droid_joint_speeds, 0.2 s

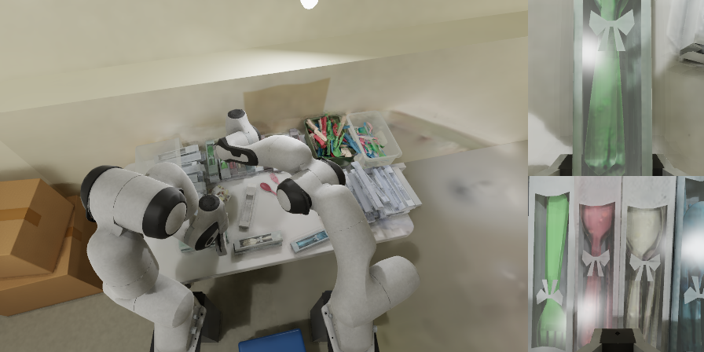R joints 27 60 9 -63 -3 125 64, 646 124 71, -3 10 -99, 24 -97 -10, 0. L joints -23 9 -1 -170 7 179 -87, 277 169 45, 0 0 -100, 98 20 0, 37. Camera -164 -18 1148, 55 1 -84, -1 -100 -2

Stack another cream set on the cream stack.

[0.00, 0.00, 0.00, 0.00, 0.00, 0.00, 0.00, 1.00, 0.00, 0.00, 0.00, 0.00, 0.00, 0.00, 0.00, 1.00]
